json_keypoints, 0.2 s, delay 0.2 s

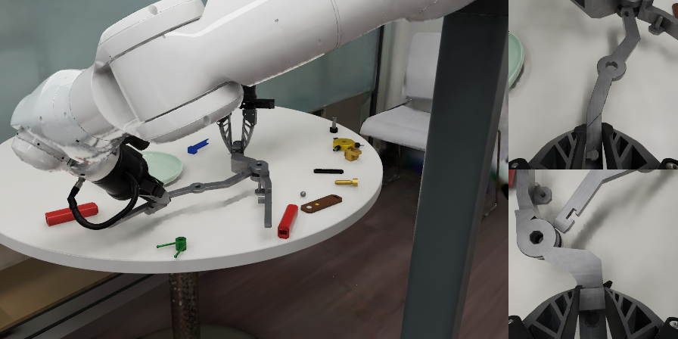R 434 -40 77, -14 22 -97, 87 49 -1, 23. L 440 174 49, -3 -73 -69, -100 7 -3, 12. Camera -180 770 465, 53 -75 -39, -82 -58 0
{"right": {"points": [450.3, -65.5, 193.2, 415.1, -50.1, 77.5, 452.4, -29.0, 76.9]}, "left": {"points": [443.3, 261.4, 131.9, 423.9, 175.4, 48.9, 455.9, 173.2, 49.9]}}

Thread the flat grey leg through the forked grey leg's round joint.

{"right": {"points": [451.1, -62.5, 195.0, 426.7, -39.8, 79.3, 444.1, -29.9, 79.3]}, "left": {"points": [443.6, 263.1, 131.8, 430.2, 176.7, 49.0, 450.2, 175.4, 49.6]}}
